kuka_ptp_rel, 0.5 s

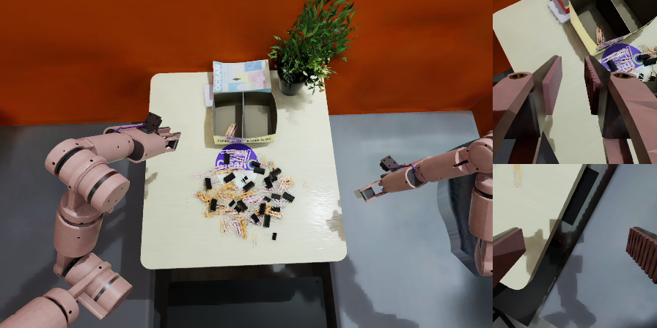R joints -58 66 101 -102 45 125 -4, 436 -313 101, 12 22 -97, 47 -87 -14, 81. L joints -136 -110 106 -103 1 113 -12, 545 173 209, 48 -27 -83, -48 -88 1, 20. Camera 207 23 943, 33 -3 -94, -3 -100 2

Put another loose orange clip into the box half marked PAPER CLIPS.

R: PTP_REL {A1 15.47, A2 12.44, A3 -20.84, A4 25.59, A5 -9.87, A6 -9.81, A7 12.28}
L: GRIP(21.8)
